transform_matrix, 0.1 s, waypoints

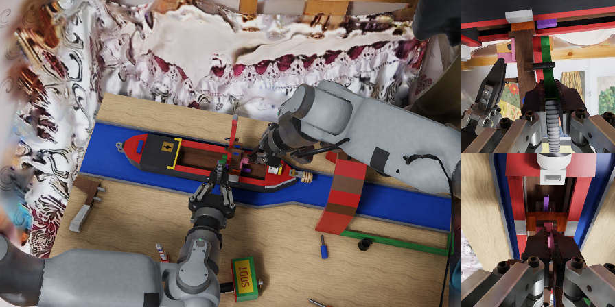R 562 27 219, 6 43 -90, -99 16 1, 7. L 528 89 249, 93 -14 -35, 16 99 3, 10. Camera 106 59 1290, 40 1 -92, 3 -100 0
right matrix: -0.143 -0.988 0.062 0.562 -0.890 0.155 0.429 0.027 -0.433 0.006 -0.901 0.219; gripper: 0.007
left matrix: -0.339 0.156 0.928 0.528 0.079 0.987 -0.138 0.089 -0.937 0.026 -0.347 0.249; gripper: 0.010

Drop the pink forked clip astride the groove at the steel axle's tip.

right matrix: -0.146 -0.987 0.060 0.562 -0.898 0.158 0.411 0.027 -0.415 0.006 -0.910 0.217; gripper: 0.000
left matrix: -0.340 0.158 0.927 0.528 0.078 0.987 -0.140 0.089 -0.937 0.024 -0.348 0.249; gripper: 0.000
